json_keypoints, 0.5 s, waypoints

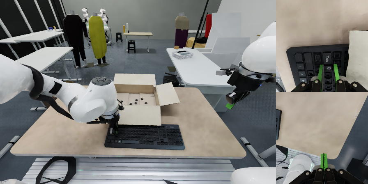R 314 -474 214, 0 0 -100, 34 -94 0, 0. L 294 98 29, 6 -1 -100, 100 -2 6, 22. Camera -53 -23 574, 79 -1 -61, 0 -100 2
{"right": {"points": [313.5, -474.2, 333.8, 310.4, -464.7, 213.8, 317.3, -483.5, 213.8]}, "left": {"points": [287.3, 99.0, 148.9, 315.4, 98.0, 30.4, 273.1, 98.9, 27.9]}}

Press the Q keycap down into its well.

{"right": {"points": [313.4, -474.1, 333.7, 310.3, -464.3, 213.7, 317.3, -483.5, 213.7]}, "left": {"points": [287.0, 100.1, 156.3, 315.3, 99.3, 37.8, 273.5, 100.1, 35.2]}}
